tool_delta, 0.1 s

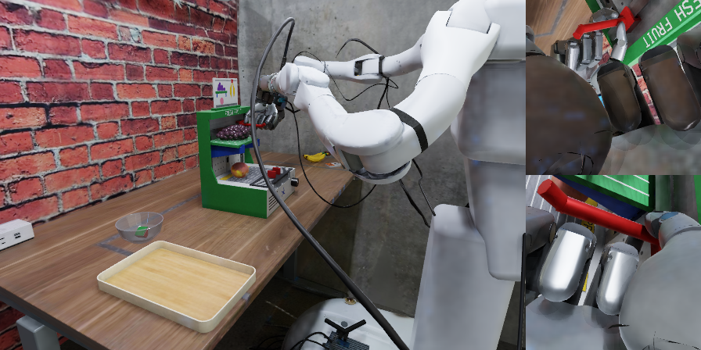R -70 154 1193, -74 18 -65, -18 -98 -7, 7, tips -13 -148 241, -14 -163 243, -3 -137 150, 18 -140 143, 34 -152 127. L 24 98 1073, -16 83 53, -59 -51 63, 75, tips -55 124 240, -56 211 239, -19 146 142, 0 150 131, 19 159 122. Camera 418, 0 28 96, 100 0 0

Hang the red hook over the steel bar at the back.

R500500500500500500493t500500500i500501500r500500500l500500500 L500500500500500500503t500500500i500499500r500500500
